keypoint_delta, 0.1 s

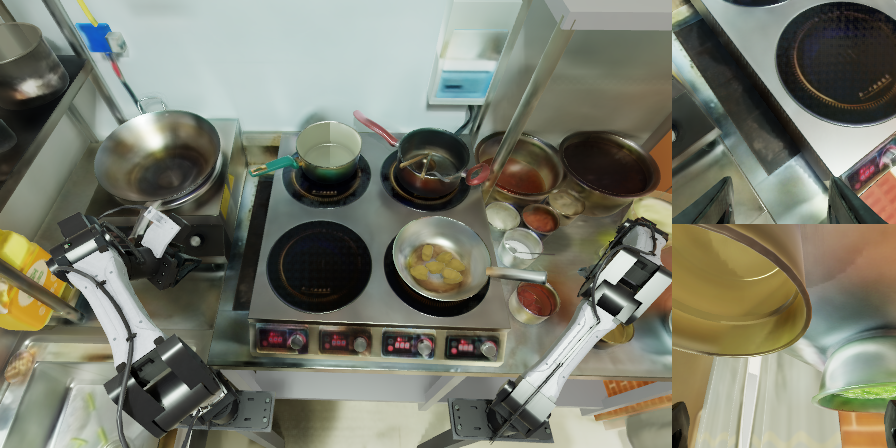R 772 944 401, 41 81 -43, 68 5 74, 97. L -311 676 389, 44 71 55, 79 -1 -61, 47. Camera 1083, -1 82 57, 100 1 0

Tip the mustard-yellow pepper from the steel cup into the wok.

R497462505504505502510495509 L500500500497500503504500497
